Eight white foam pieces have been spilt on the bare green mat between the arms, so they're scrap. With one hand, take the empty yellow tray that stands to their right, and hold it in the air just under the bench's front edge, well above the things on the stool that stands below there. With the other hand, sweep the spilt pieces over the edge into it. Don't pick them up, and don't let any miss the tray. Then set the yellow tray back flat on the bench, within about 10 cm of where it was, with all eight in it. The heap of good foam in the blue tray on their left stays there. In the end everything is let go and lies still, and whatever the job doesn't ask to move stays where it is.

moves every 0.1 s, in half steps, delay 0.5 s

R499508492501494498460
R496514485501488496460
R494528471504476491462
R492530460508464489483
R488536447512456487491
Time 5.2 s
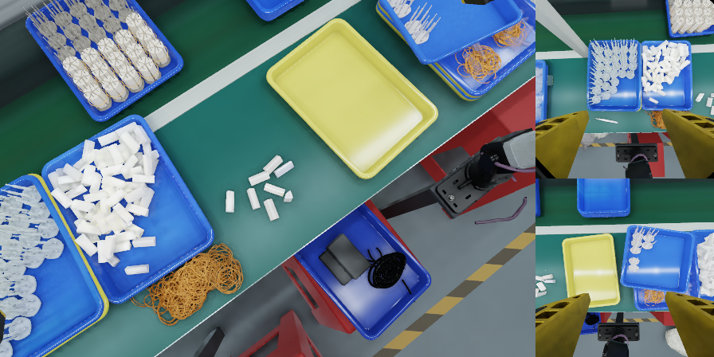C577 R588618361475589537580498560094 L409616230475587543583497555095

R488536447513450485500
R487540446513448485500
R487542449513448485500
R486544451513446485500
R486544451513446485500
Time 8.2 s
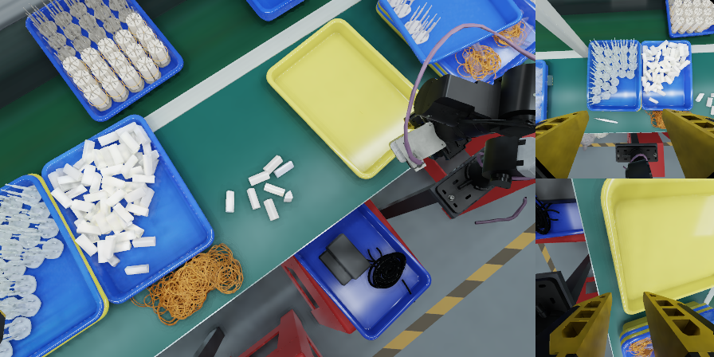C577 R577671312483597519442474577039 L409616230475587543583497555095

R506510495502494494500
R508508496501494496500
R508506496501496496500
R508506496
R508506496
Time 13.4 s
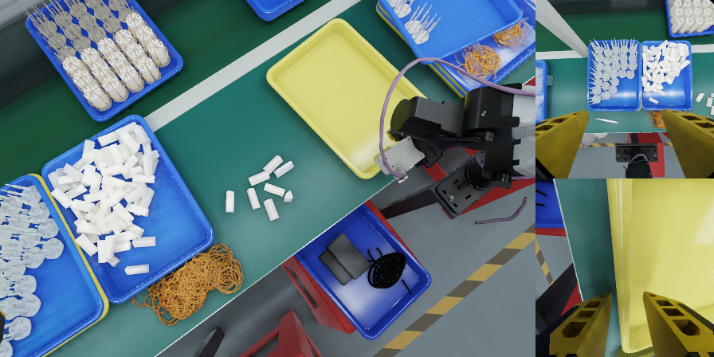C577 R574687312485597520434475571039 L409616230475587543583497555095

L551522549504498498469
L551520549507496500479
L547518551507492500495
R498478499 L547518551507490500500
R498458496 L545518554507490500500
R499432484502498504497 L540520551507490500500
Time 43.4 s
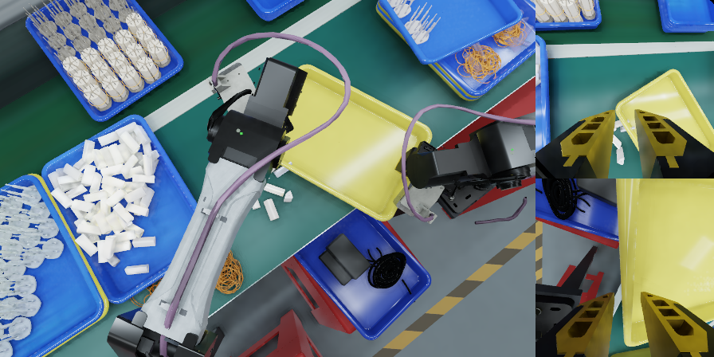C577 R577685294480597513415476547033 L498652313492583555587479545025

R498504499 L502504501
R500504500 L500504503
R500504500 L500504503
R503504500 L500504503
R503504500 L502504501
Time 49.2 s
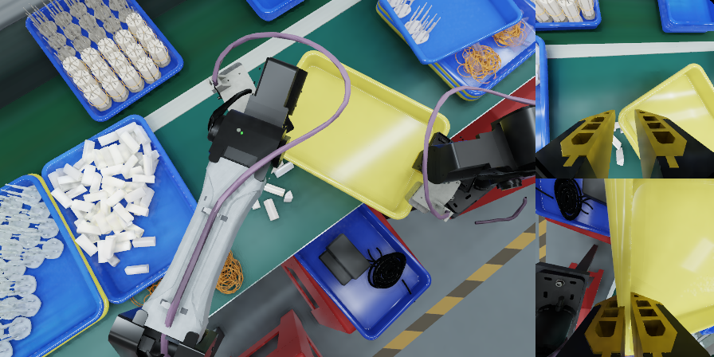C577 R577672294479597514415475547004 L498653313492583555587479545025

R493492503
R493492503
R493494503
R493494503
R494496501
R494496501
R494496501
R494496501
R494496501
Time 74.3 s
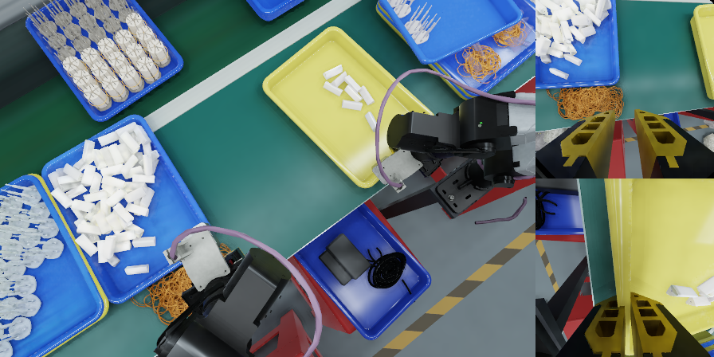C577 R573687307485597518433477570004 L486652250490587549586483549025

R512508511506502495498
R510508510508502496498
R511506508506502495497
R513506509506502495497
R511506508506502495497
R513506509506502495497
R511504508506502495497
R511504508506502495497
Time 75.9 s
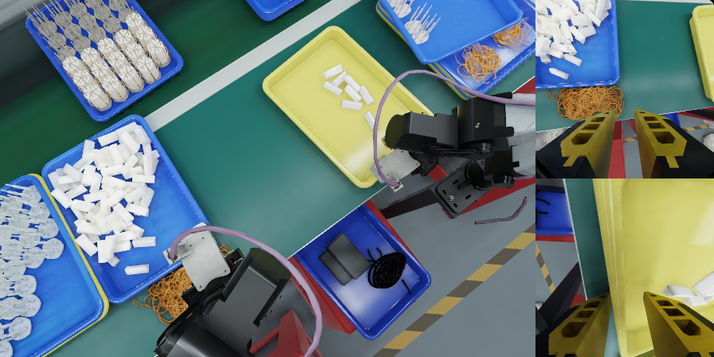C577 R571687309483596521434473570040 L487652250490587549586483549025

R525486493500500490500
R527470490500500490500
R528444485500500490500
R527422483500500493500
R531410478500500490500
R542408476499500487500
R550418479500502483500
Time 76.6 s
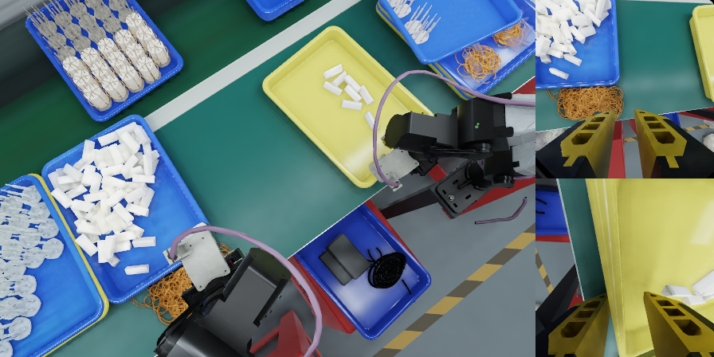C577 R572687309483596522434473570040 L487652250490587549586483549025

R554426480500502483500
R553440484500502483500
R549450486500500483500
R543462491502500484500
R537470492502500487500
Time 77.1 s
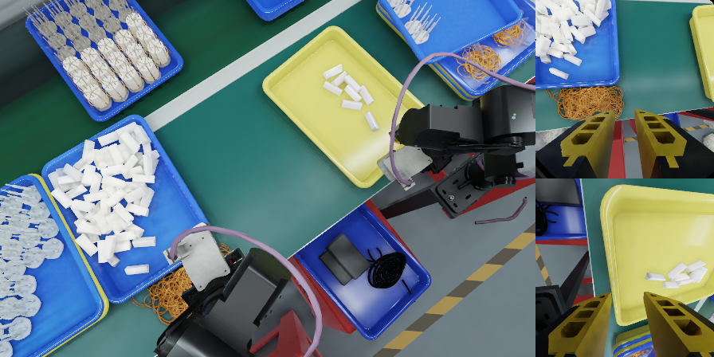C577 R571670306480596522435470570040 L487652250490587549586483549025

R533480494501500488500
R530486497501500488500
R527488497501500491500
R524488497501500491500
R522488496500498493500
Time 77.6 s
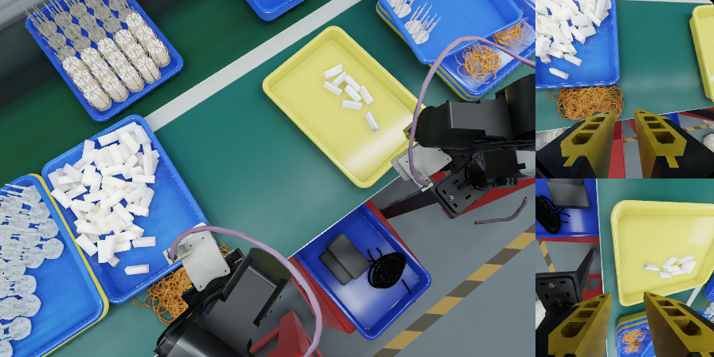C577 R574662304482596521435472570040 L487652250490587549586483549025

R521488498500498493500
R521488498502498494500
R521488498502498494500
R521488498502498494500
R521488498502498494500
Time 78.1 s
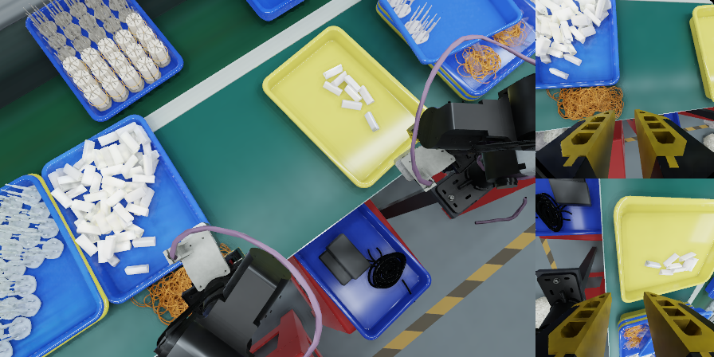C577 R575662304484596521435474571040 L487652250490587549586483549025

R521488498500498493500
R518490498500498493500
R514494498
R514498498
R511498498
R510498497
R508498499
R508498499
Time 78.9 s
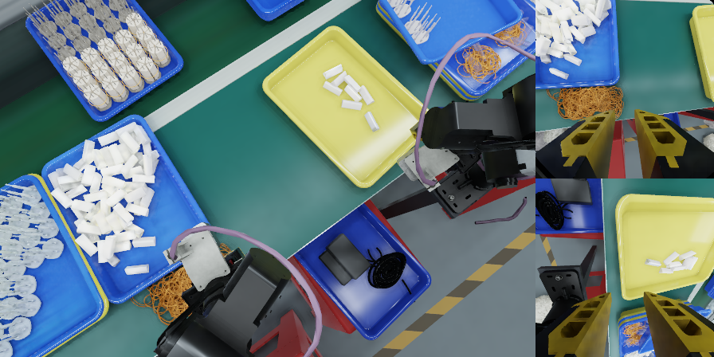C577 R576660303485596522434474571040 L487652250490587549586483549025

R508498499
R508498499
R508498499
R508498499
R506498499
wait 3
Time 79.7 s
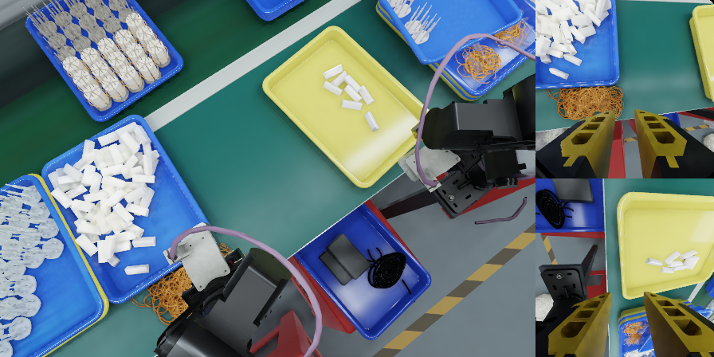C577 R577660303486597522434474570040 L487652250490587549586483549025

hold
hold
hold
hold
hold
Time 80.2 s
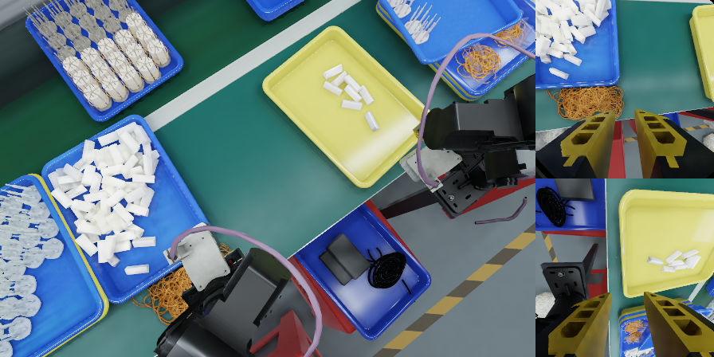C577 R577660303487597522433475570040 L487652250490587549586483549025

hold
hold
hold
hold
hold
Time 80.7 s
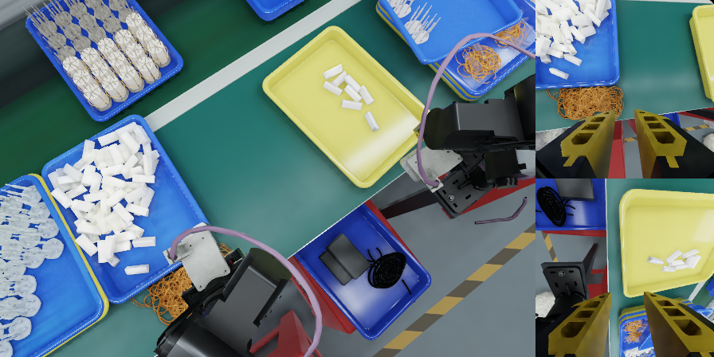C577 R577660303487597522433475570040 L487652250490587549586483549025

hold
hold
hold
hold
hold
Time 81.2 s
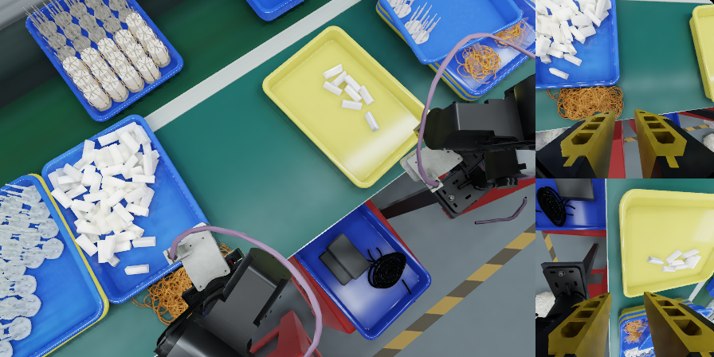C577 R577660303487597522433475570040 L487652250490587549586483549025

done
